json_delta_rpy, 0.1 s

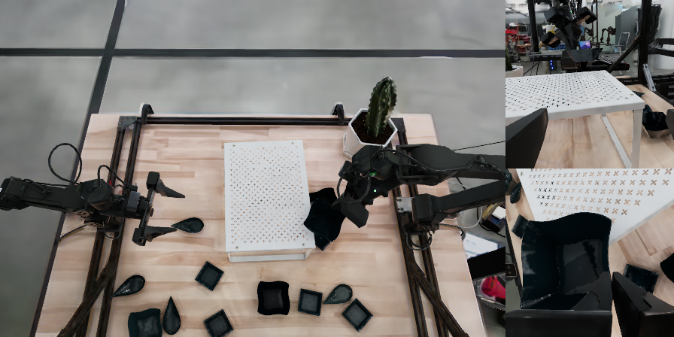R -16 -182 218, -16 60 -78, 80 -38 -46, 1. L -32 219 200, -12 -99 0, -99 12 -3, 80. Camera -305 24 1040, 43 0 -90, 1 -100 0

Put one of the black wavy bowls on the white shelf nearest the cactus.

{"right": {"position": {"x": 23.4, "y": 18.8, "z": 2.3}, "rotation": {"roll": -1.4, "pitch": -0.1, "yaw": -6.9}, "grip": 0.00}}
